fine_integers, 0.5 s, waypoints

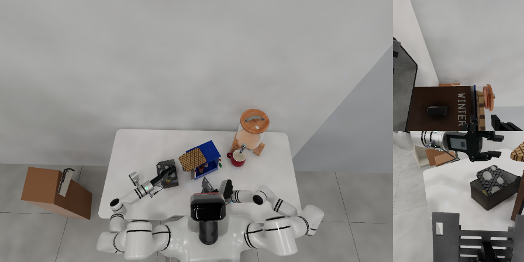R 231 -24 109, 17 68 -71, 91 -38 -15, 14. L 362 156 201, 60 -80 -7, 3 -6 100, 29. Camera -93 44 1396, 50 -1 -87, -3 -100 0
23120,-2353,10896,-21248,-13210,-7395,1398,36166,15564,20129,15815,5092,5027,2899

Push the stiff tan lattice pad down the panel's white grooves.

23121,-2353,10896,-21253,-13205,-7385,0,37029,12202,20659,15072,5146,5064,3006
